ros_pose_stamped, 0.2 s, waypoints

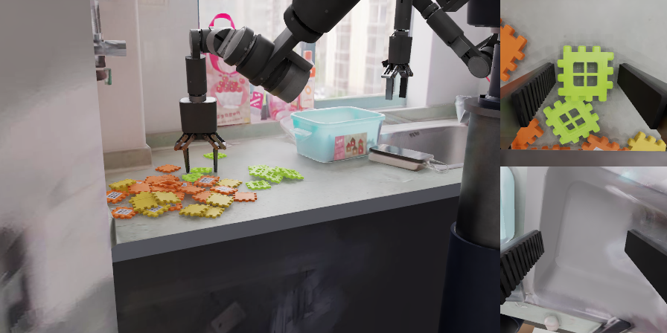R 466 -414 138, -1 4 -100, -4 -100 -4, 75. L 668 233 9, 11 -13 -98, -73 -69 1, 64. Camera -306 1113 409, 65 -71 -29, -74 -67 0
right_pose: {position: {x: 0.4656, y: -0.4141, z: 0.1376}, orientation: {x: -1.000, y: 0.019, z: 0.006, w: 0.019}}
right_gripper: {position: 0.0748}
left_pose: {position: {x: 0.6685, y: 0.2333, z: 0.0088}, orientation: {x: 0.915, y: -0.394, z: 0.078, w: 0.039}}
left_gripper: {position: 0.0642}

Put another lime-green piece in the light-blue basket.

right_pose: {position: {x: 0.4655, y: -0.4141, z: 0.1376}, orientation: {x: -1.000, y: 0.019, z: 0.006, w: 0.019}}
left_pose: {position: {x: 0.6689, y: 0.2337, z: 0.0120}, orientation: {x: 0.915, y: -0.395, z: 0.079, w: 0.041}}
left_gripper: {position: 0.0403}
